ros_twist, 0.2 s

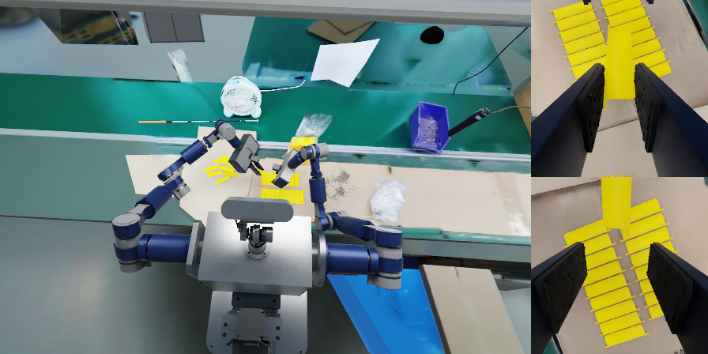R 426 -52 121, 12 32 -94, 94 -35 0, 44. L 456 31 126, -18 -50 -85, -94 35 -1, 20. Camera -171 -26 1278, 46 2 -89, 6 -100 1

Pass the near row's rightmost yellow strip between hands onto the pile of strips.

right_twist: {linear: {x: -0.048, y: -0.166, z: 0.052}, angular: {x: 0.06, y: -0.08, z: -0.48}}
right_gripper: {position: 0.044}
left_twist: {linear: {x: 0.027, y: 0.200, z: -0.015}, angular: {x: -0.11, y: -0.01, z: 0.32}}
left_gripper: {position: 0.015}
